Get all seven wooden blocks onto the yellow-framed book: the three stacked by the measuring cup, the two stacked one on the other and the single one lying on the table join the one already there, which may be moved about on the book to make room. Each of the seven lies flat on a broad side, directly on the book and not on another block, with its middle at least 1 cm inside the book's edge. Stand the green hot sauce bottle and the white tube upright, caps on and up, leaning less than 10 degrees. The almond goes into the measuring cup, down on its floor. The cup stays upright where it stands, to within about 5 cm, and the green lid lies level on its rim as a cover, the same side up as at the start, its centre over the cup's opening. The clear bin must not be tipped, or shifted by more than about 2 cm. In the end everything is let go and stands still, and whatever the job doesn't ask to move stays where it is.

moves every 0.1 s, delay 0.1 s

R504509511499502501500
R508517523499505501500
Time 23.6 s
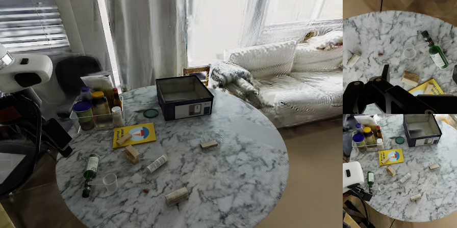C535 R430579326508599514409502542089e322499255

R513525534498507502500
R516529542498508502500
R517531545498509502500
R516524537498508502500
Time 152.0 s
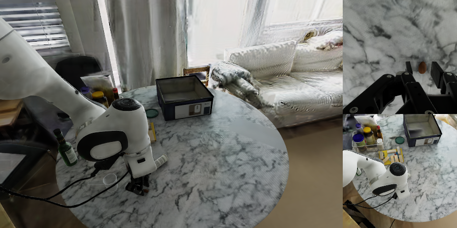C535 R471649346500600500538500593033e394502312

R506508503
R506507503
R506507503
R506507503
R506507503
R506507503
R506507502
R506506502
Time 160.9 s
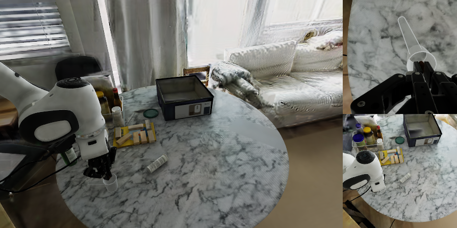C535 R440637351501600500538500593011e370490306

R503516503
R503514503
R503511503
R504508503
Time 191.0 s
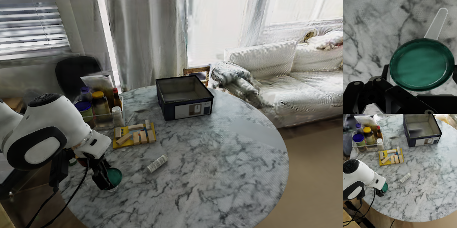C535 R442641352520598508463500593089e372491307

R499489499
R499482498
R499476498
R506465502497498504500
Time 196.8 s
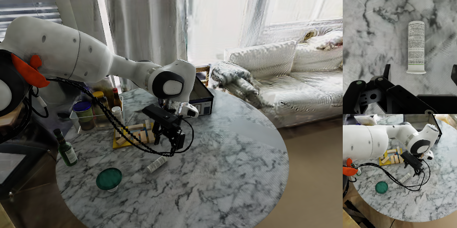C535 R487638380472593474431500573081e411535334

R493524491500500500476
R495523493501500499486
R498516495
R500513496
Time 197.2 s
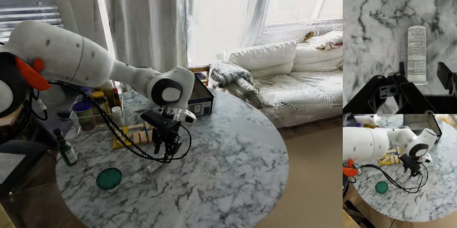C535 R484645378470592473431499572051e411535334

R500511497502500497500
R500512497502500497500
R500510497
R499509496
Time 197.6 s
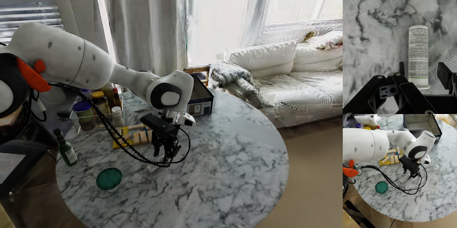C535 R483647377471592473431499572051e411535334

R499509496
R499509496
R500507497
R501505497
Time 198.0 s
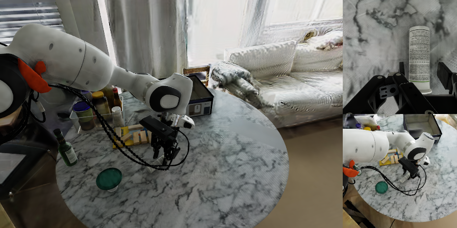C535 R483649377471592473431499572051e411535334

R501503498
R502502498
R501502499
R501502499
R501502499
R501502499
R501502499
R500501498
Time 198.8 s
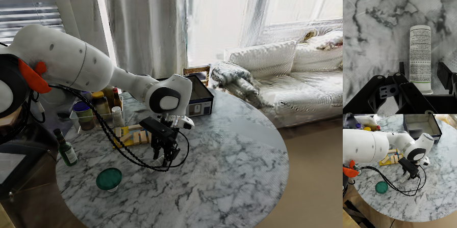C535 R483650377472592474431500572051e411535334

R499499498
R499497498
R499496499
R499497500
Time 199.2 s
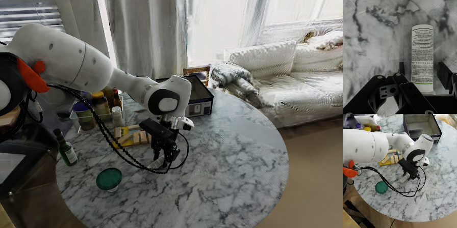C535 R483651376473593474431500572051e411534334

R499498500
hold
hold
hold
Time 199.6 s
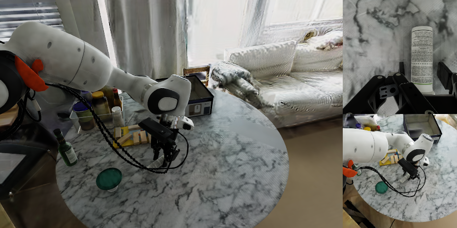C535 R483650376473593474431500572051e410534334

hold
R500500501500500500460
R500500501500500500460
R500500501500500500460
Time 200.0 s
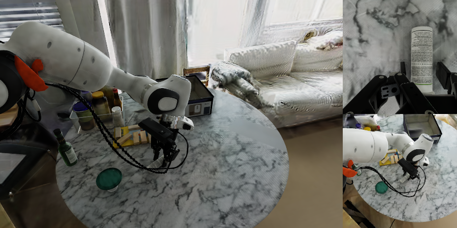C535 R483650376473593474431500572038e410534333

R500500501500500500462
R500500501500500500471
R500500500500500500471
R500500500500500500471
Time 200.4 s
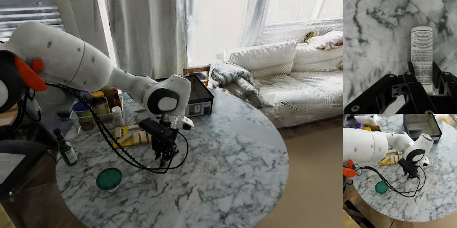C535 R483650376473593474431500573028e410533333

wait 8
R500492500
R500485500
R500474501503498502490
R499466501507495505490
R497465499512492508490
R496466497516489511490
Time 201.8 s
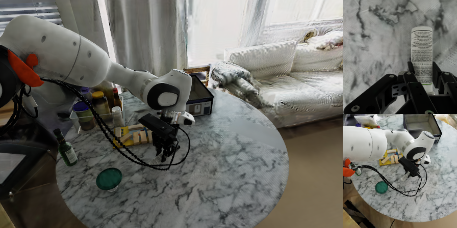C535 R484644378474594478429497570028e410531332

R495472496519488511490
R494476496520487511490
R493480497521486510490
R494483500521485509490
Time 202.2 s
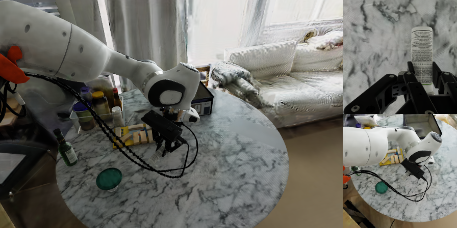C535 R485636377468594493422478559028e410526326

R495485502522485508490
R496486503523486506490
R497487503524486505490
R498487503524487504490
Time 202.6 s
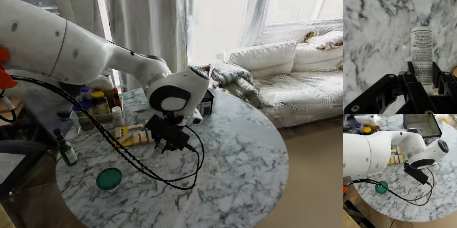C535 R484632378461591510417460538028e412523318

R499488503524487503490
R500488503525487502490
R500488503525487500490
R500488503525488499490
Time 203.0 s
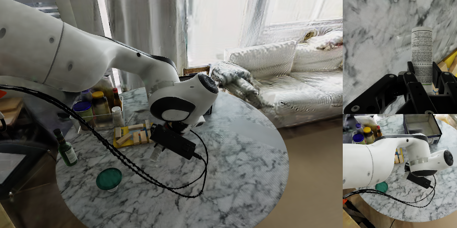C535 R484629379457586527414452516028e414522311

R500488504526488499490
R500488504526489498490
R501489504526489497490
R502490504526490496490
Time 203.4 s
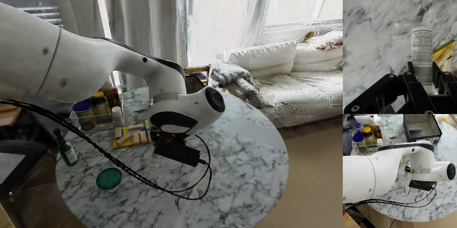C535 R483627379455579540412452496028e415522306

R503490505526490495490
R504491505527491495490
R505493506527492494490
R506494506528492494490
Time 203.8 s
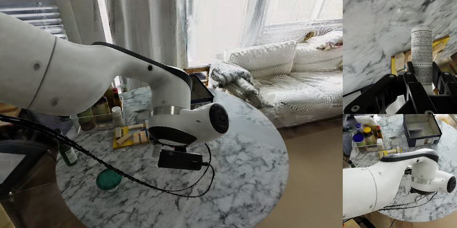C535 R483624380454569556411461474028e416522299

R506495506528493493490
R506495507528493493490e512516480
R507496507528494492490e512518480
R507496507528495491490
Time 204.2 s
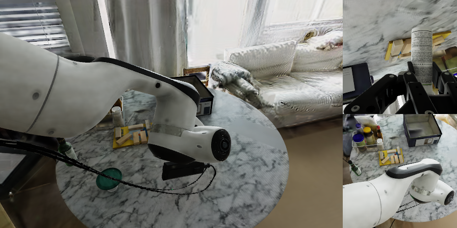C535 R483624380454559567411475462028e418524294

R506499506527495491490
R506502505526496492490
R507510504519498494490
R507515504514499496490
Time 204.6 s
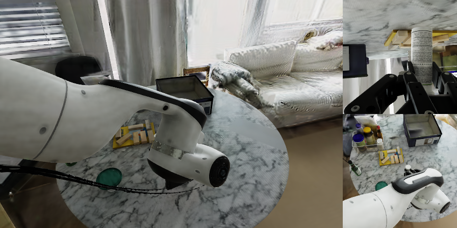C535 R483627381456546577412494453028e421529289

R507511504509500498490
R509510505507500498490
R511508505506500498490
R512506505505501498490
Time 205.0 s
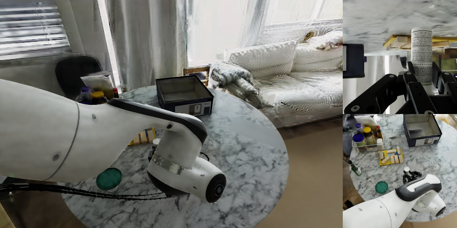C535 R481632381456543579412497452028e423533288

R513507505504501499490
R513506504504501499490
R513506504504500499490
R512506504504500499490
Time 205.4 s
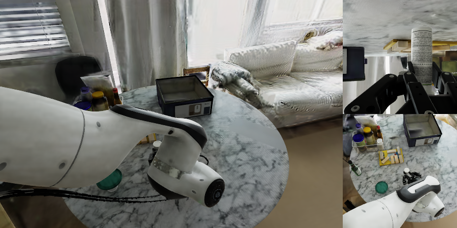C535 R481635381456542579412497453028e424535287

R512507504504500498490
R512507504503500498490
R512505504503500498490
R512502504503500498490
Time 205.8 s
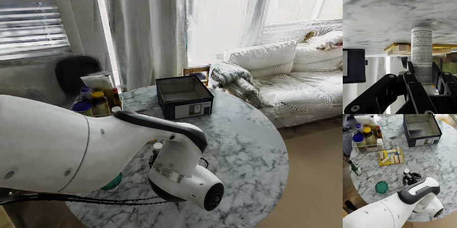C535 R482638381456541580412498453028e424537287

R511500504
R511499503
R511499503
R511499503
R511499503
R511499504
R511499503
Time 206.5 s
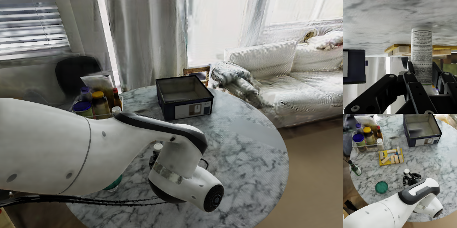C535 R482638381457541580412499453028e425538287

R509499503
R507499503
R506498503
R506498503
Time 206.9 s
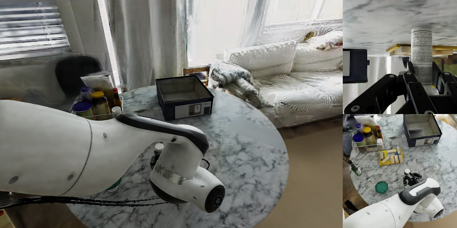C535 R483638381457541581412499453028e425539287

R506498503
R506499503
R506499503
R506499502
R506499502
R506498502
R506498502
R506498502
R506499502
R505499502
R504499502
R503499502
R503499501
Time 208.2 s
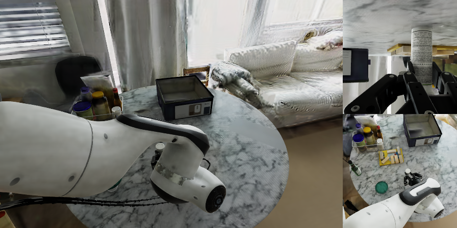C535 R484638382458541581411500454028e425539287

R503499501
R502499500
R501500500
hold
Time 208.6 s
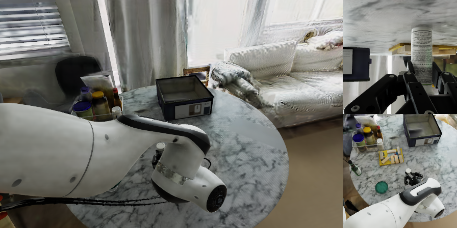C535 R485638382458541581411501454028e425540287

hold
R499500498
R499499498
R499499498
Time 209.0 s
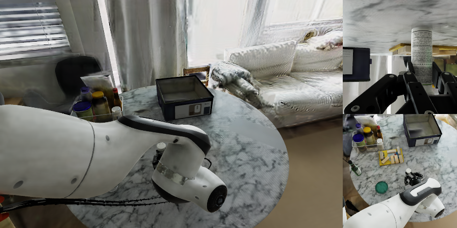C535 R485638382458541581411501454028e426540287

R498499499
R498499499
R498499499
R498498499500499501540
R498498499500499501540
R498498499500499501540
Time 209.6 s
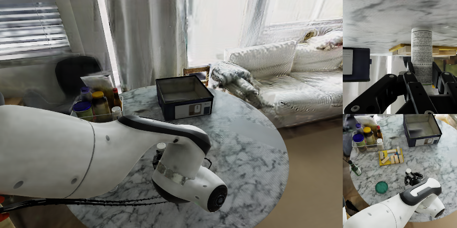C535 R485638382458541581412501453033e426540287

R498499498500499501538
R498499498500499501528
R498499498500499501519
R498499498500499501510
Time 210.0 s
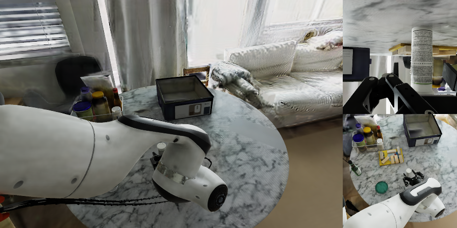C535 R485638382458541581412501453070e426540287

R498499498
R498500499
R498500499
hold
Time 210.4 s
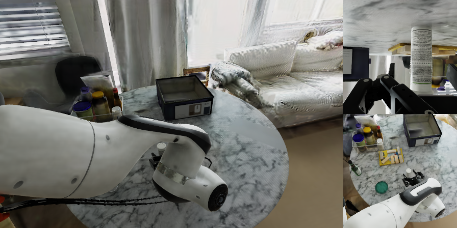C535 R485638382457541581412501453075e426540287

hold
hold
hold
hold
hold
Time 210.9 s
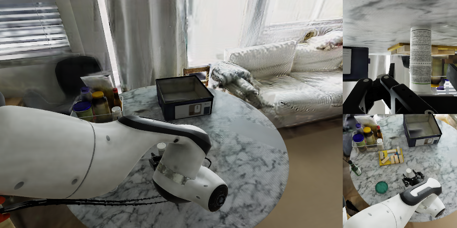C535 R484638382457540581412501452075e426541287

R504495493
R507491487
R514479476
R518469467
R518454466
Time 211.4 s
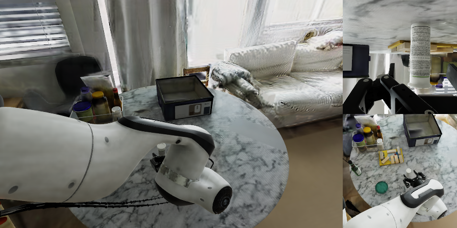C535 R487634378456539581412502452075e425540285

R516442468
R509442477497501501500
R504446486497500500500
R498464494497500500500
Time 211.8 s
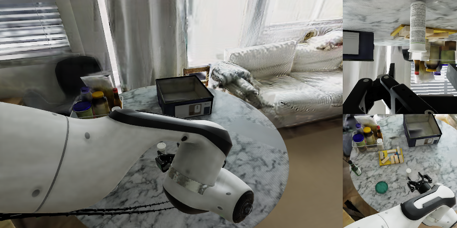C535 R492621370457539581412502452075e423536282

R496480499
R494492500
R494498500
R494499500
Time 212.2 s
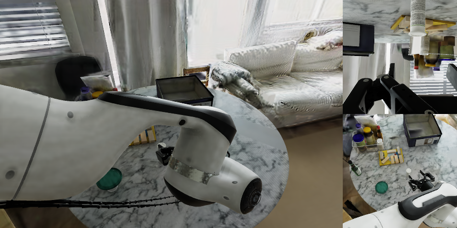C535 R493614369456540581412502452075e422532282

R495498500
R495498499
R495498499
R495498499
R496498499
R496497499
R497497499
R497497499
R497497499
R497497499
R497497499
R497497499
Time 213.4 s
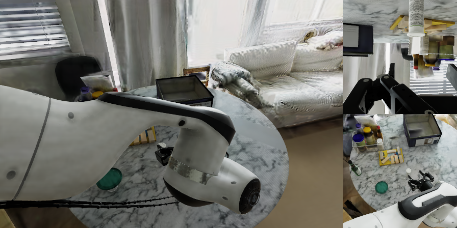C535 R492614369456540580413501452075e421531282

R498497499
R499498500
hold
hold
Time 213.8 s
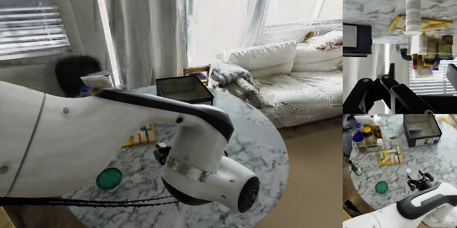C535 R491613368456541580413500451075e421530282

R502501502
R503502502
R503502502
R504501502
R504501502
R504501502
R504501502
R504501502
R503501502
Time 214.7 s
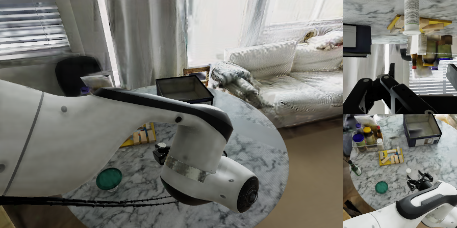C535 R491614368456541580413500451075e420530282

R503501503
R502500502
R501500502
R501500502
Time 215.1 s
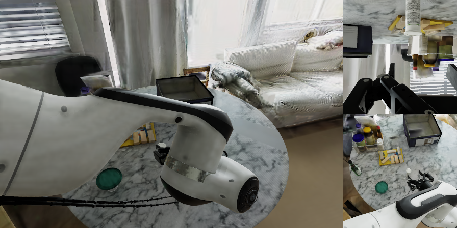C535 R491614368456541580412500452075e420530282

R501500502
R501500502
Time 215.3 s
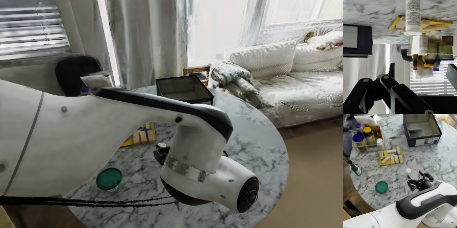C535 R491614368456541580412500452075e420530282

done
